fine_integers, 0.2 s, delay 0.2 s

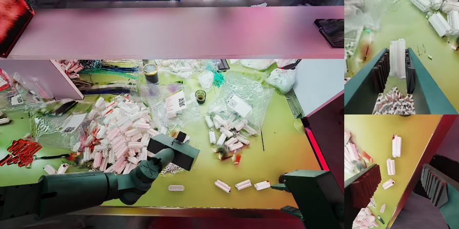R 353 -226 125, 20 11 -97, -92 -31 -23, 55. L 550 50 47, 53 -33 -78, -45 -89 7, 20. Camera 324 83 658, 50 2 -87, 2 -100 -2
35339,-22645,12474,-23820,16969,-1484,5517,54951,4958,4717,27100,-6028,9130,1976

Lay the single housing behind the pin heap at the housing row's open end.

35354,-22640,12479,-23820,16969,-1484,5520,45688,-3429,4591,25662,-7984,8669,0
